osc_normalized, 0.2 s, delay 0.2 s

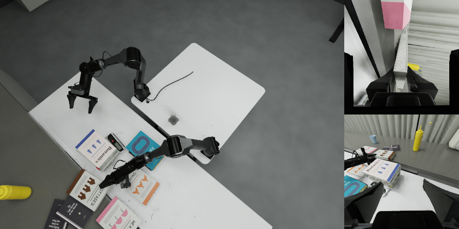R 347 -363 245, 78 38 -50, 44 -90 0, 99. L 545 -7 120, 95 -28 -17, 18 2 98, 23. Camera 338 294 1181, -29 -26 -92, -66 75 0

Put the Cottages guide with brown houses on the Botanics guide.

[0.000, 0.000, 0.000, 0.000, 0.000, 0.000, -1.00, 0.019, 0.006, 0.296, 0.063, -0.016, -0.004, 1.00]
